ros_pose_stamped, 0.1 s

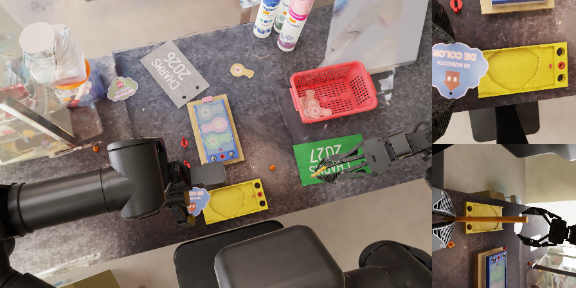R 234 -229 124, -1 88 -48, 100 1 -1, 6. L 251 100 64, -17 -16 -97, -98 12 16, 77. Camera 166 54 931, 25 -6 -97, -25 -97 0
right_pose: {position: {x: 0.2344, y: -0.2292, z: 0.1239}, orientation: {x: -0.608, y: -0.609, z: -0.357, w: 0.363}}
right_gripper: {position: 0.0064}
left_pose: {position: {x: 0.2507, y: 0.0999, z: 0.0640}, orientation: {x: 0.662, y: -0.740, z: 0.003, w: 0.121}}
left_gripper: {position: 0.0773}

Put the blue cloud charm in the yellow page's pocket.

right_pose: {position: {x: 0.2343, y: -0.2290, z: 0.1240}, orientation: {x: -0.608, y: -0.609, z: -0.358, w: 0.362}}
right_gripper: {position: 0.0000}
left_pose: {position: {x: 0.2390, y: 0.0403, z: 0.0588}, orientation: {x: 0.684, y: -0.721, z: 0.044, w: 0.097}}
left_gripper: {position: 0.0719}
